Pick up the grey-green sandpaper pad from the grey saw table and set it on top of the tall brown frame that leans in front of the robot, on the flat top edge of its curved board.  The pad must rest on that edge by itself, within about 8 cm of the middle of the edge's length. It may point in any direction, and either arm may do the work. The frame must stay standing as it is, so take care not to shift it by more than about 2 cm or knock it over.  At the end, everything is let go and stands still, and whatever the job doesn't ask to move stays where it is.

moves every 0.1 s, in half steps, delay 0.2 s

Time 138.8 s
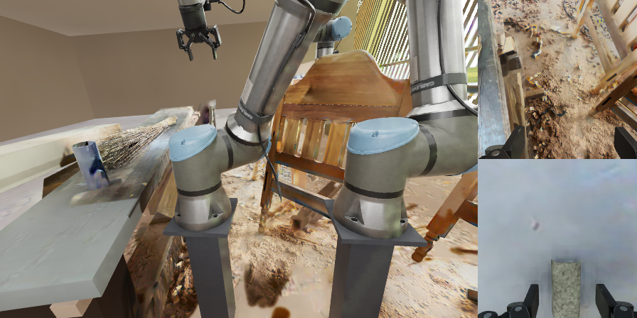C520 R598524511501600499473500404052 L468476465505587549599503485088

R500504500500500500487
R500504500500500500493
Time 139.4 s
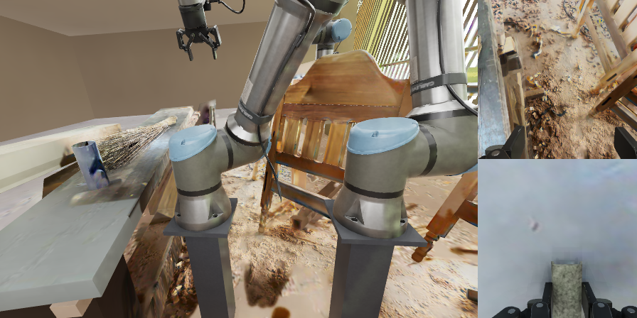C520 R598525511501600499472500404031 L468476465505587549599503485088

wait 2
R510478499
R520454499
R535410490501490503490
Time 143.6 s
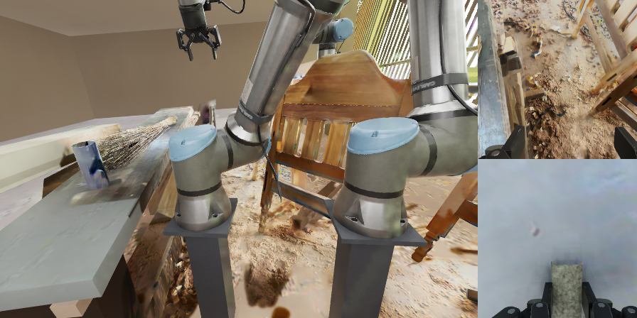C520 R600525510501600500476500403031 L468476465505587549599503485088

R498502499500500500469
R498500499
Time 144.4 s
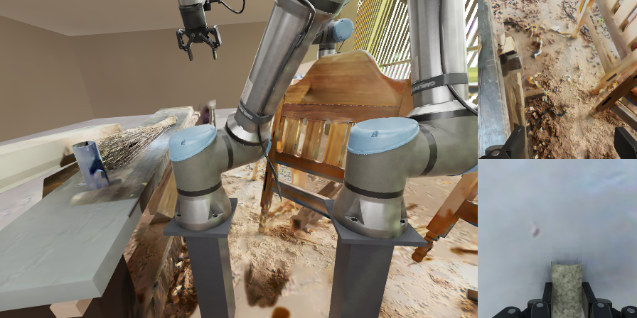C520 R600525510501600500476500403031 L468476465505587549599503485088

R503376485501480506490
R509358465500464512490
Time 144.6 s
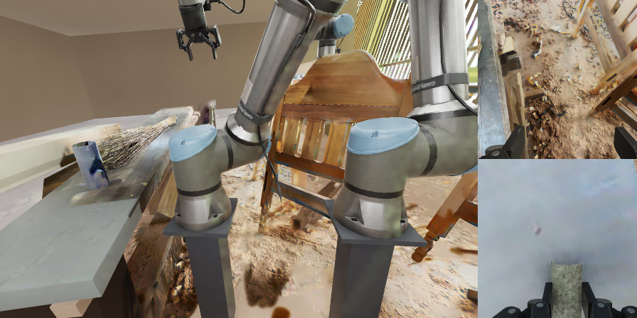C520 R600521510501600499476500403031 L468476465505587549599503485088

R513362451497454515490
R523372429496444517490
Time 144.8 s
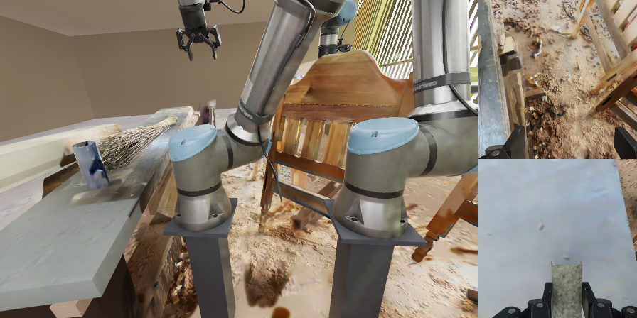C520 R600507508499600499485499401031 L468476465505587549599503485088

R525382418496440517490
R530392403495436518490
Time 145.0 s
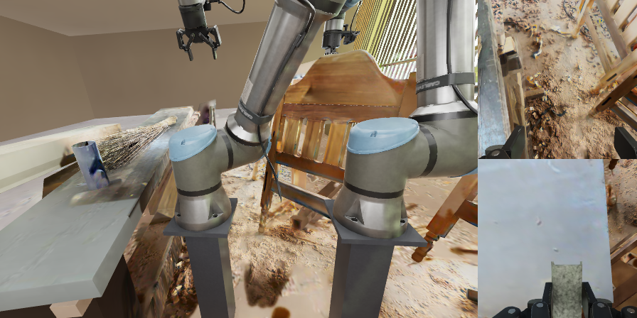C520 R601498505495600498496498400031 L468476465505587549599503485088

R531396398497436519490
R526404390498442518490
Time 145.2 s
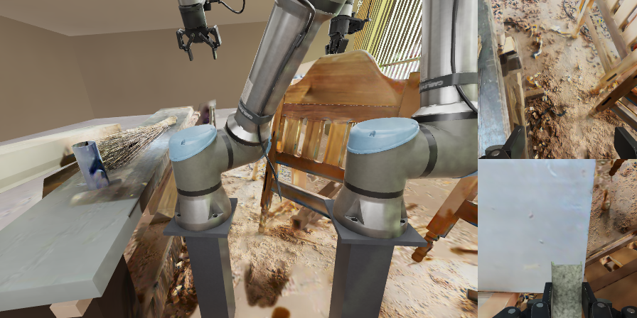C520 R604485495489599494520497402031 L468476465505587549599503485088

R518408388497448515490
R487442399498462511490
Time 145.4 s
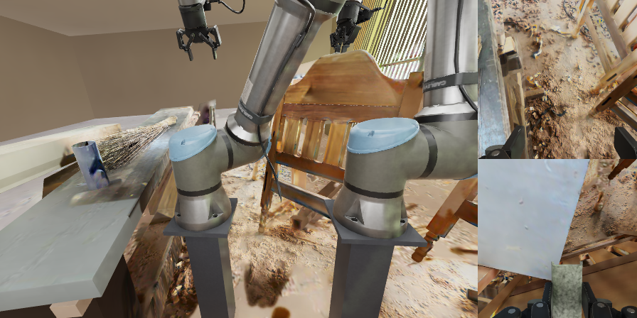C520 R607475486485598490540497408031 L468476465505587549599503485088

R460474412499472509490
R450518441499486504490
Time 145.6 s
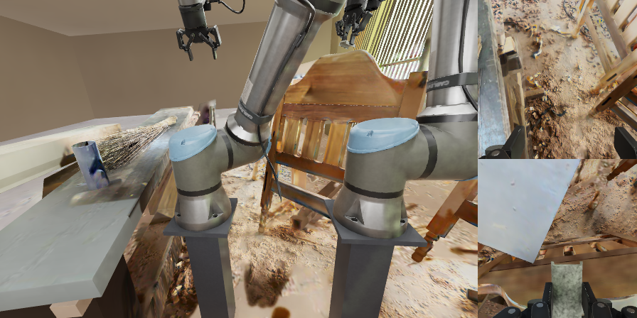C520 R608468476482597487554498416031 L468476465505587549599503485088

R460540462499494502490
R478544483
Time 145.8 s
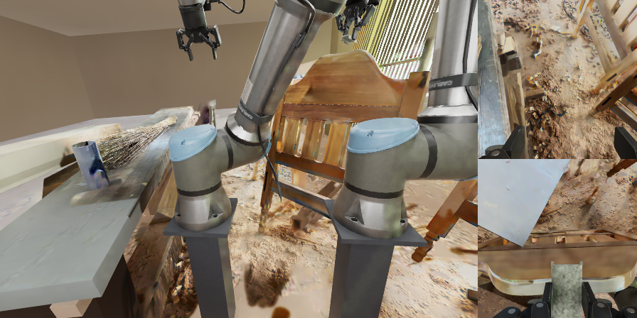C520 R605466469481597485559499419031 L468476465505587549599503485088

R486532488
R495514497
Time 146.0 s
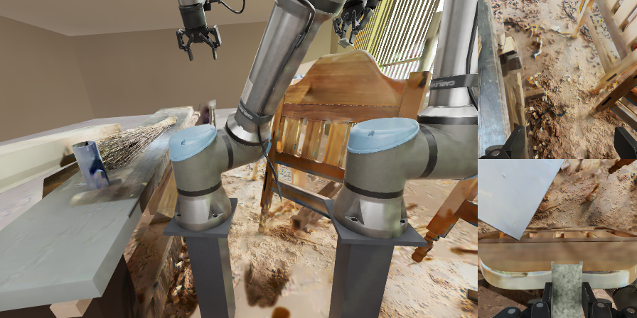C520 R601469466481597484561499421031 L468476465505587549599503485088

R497506498
hold
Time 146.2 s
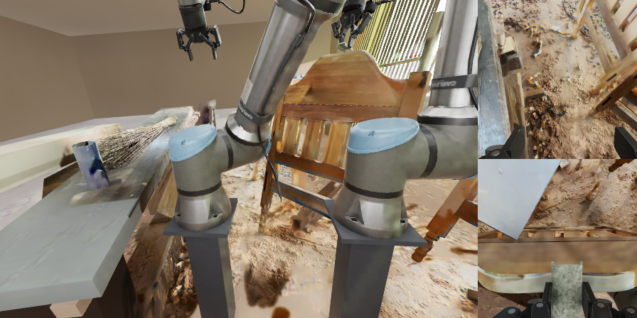C520 R599473464481597484561499421031 L468476465505587549599503485088

hold
R498500499
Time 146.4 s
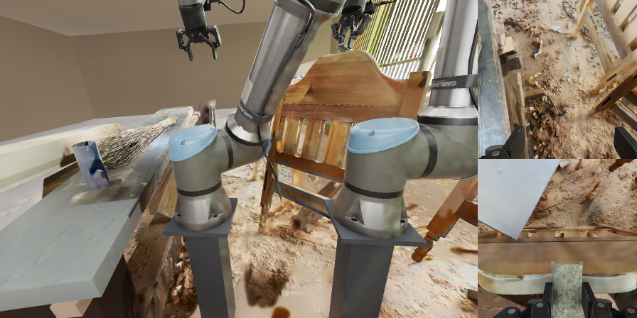C520 R599474464481597484561499421031 L468476465505587549599503485088

R497502498
R497502498
R497502498
R497502498
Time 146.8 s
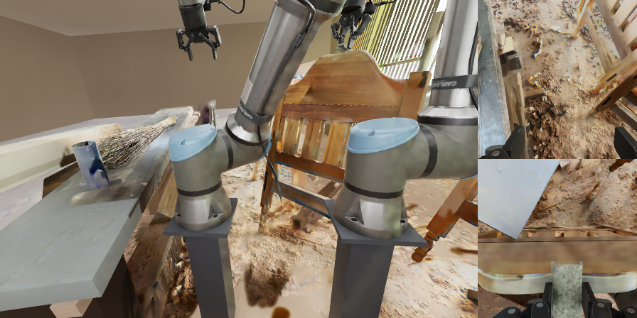C520 R599474464481597484561499421031 L468476465505587549599503485088

R497504498
R497504498
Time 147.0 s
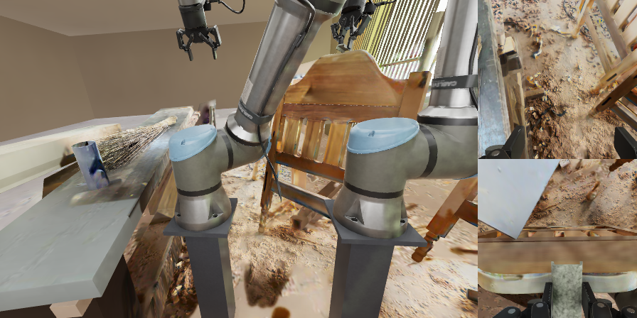C520 R599474464481597484561499421031 L468476465505587549599503485088

R498504499
R498504499
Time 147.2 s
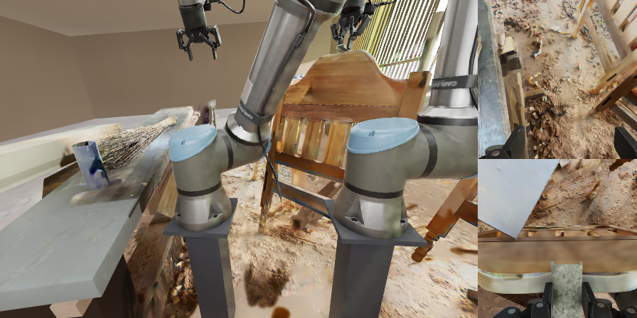C520 R598475464481597484561499421031 L468476465505587549599503485088

R500504500
R499504497
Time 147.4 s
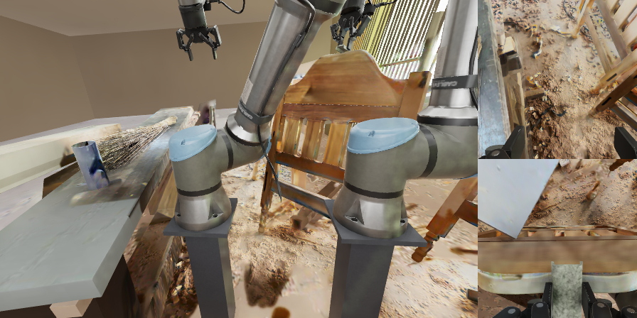C520 R598475463481597484561499421031 L468476465505587549599503485088

hold
R498504499
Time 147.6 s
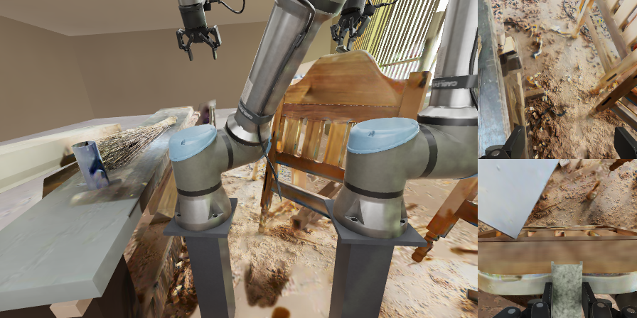C520 R598475463481597484561499421031 L468476465505587549599503485088

hold
R498504499
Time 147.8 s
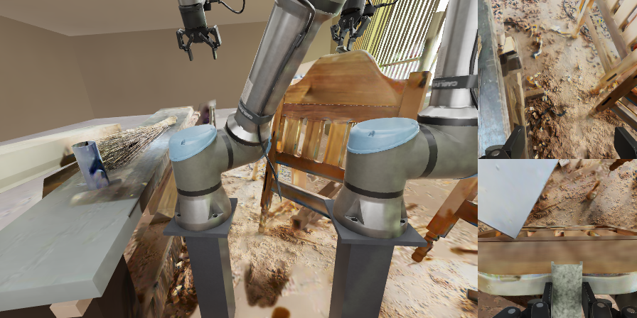C520 R598476463481597484561499421031 L468476465505587549599503485088

R500500500
hold
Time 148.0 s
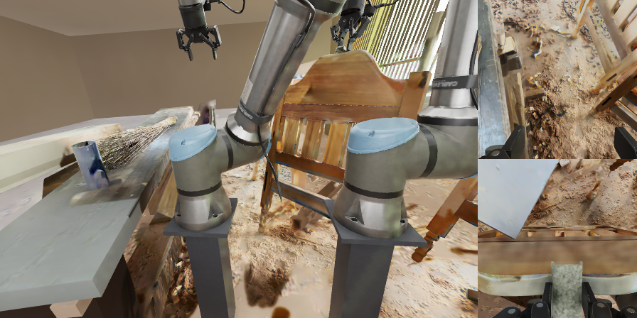C520 R598476463481597484561499421031 L468476465505587549599503485088

R502498501
hold
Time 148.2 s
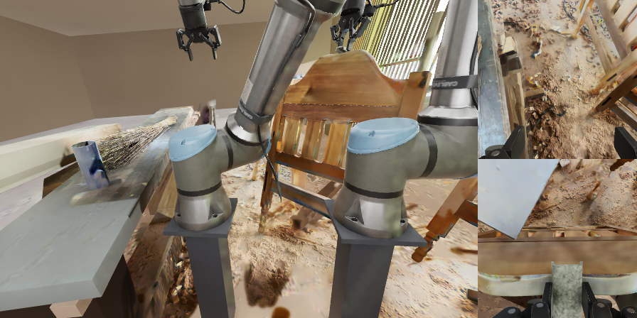C520 R598476463481597484561499421031 L468476465505587549599503485088

hold
hold
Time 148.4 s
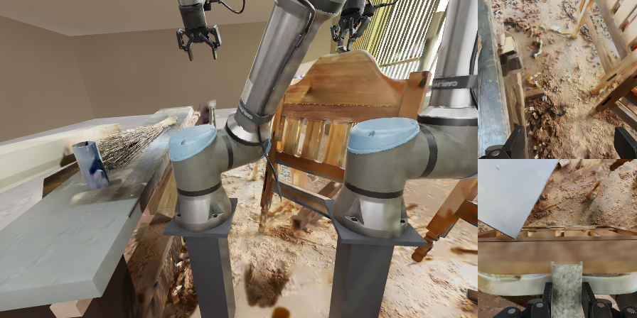C520 R598476463481597484561499421031 L468476465505587549599503485088

hold
R500500500500500500540
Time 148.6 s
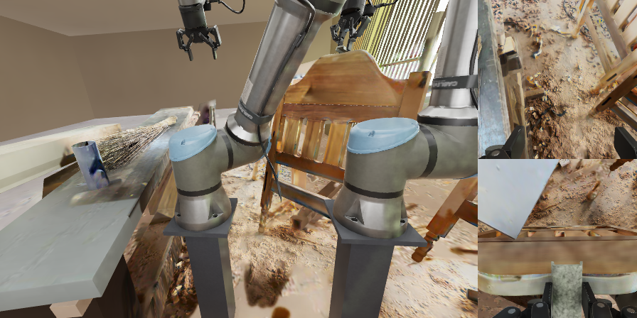C520 R598476463481597484561499421031 L468476465505587549599503485088

R500498500500500500540
R500496500500500500540
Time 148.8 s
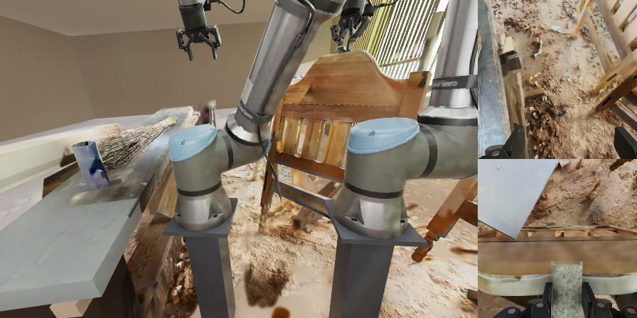C520 R598476463481597484561499421031 L468476465505587549599503485088

R502494501500500500540
R505476503500500500537
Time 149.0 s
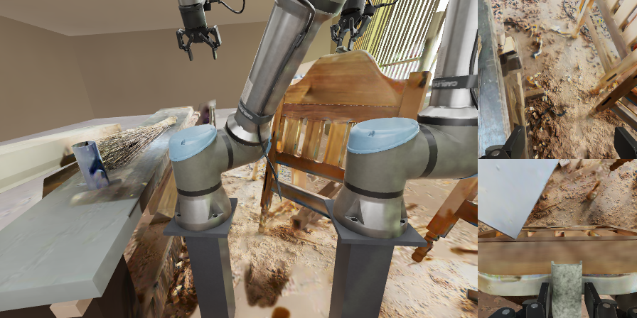C520 R598476463481597484561499421038 L468476465505587549599503485088

R510458507500500500524
R514434512500500500511
